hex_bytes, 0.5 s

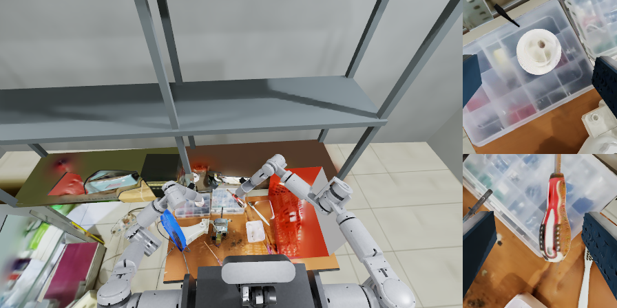R 45 1050 607, -35 92 17, 72 15 67, 56. L -213 1052 589, 16 92 37, 91 0 -41, 71. Camera 1224, -1 76 65, 100 1 0

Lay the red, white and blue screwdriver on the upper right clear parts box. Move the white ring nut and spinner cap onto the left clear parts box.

done
